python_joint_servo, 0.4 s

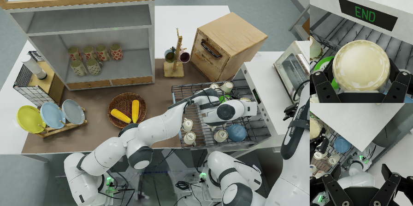R joints -34 -46 -10 -115 -9 69 4, 137 -585 431, -1 0 -100, -73 -68 1, 88. L joints -64 54 -20 -42 38 144 -29, 338 -518 256, 41 -66 -63, -85 -53 -1, 80. Camera -89 18 1090, 49 -2 -87, -5 -100 0
right.servo_j([-0.590, -0.809, -0.183, -2.012, -0.154, 1.200, 0.066])
right.gripper.move(0.088)
left.servo_j([-1.121, 0.950, -0.355, -0.736, 0.659, 2.511, -0.509])
left.gripper.move(0.080)

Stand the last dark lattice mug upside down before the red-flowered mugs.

left.servo_j([-0.913, 0.564, -0.372, -1.299, 0.647, 2.688, -0.594])
left.gripper.move(0.039)
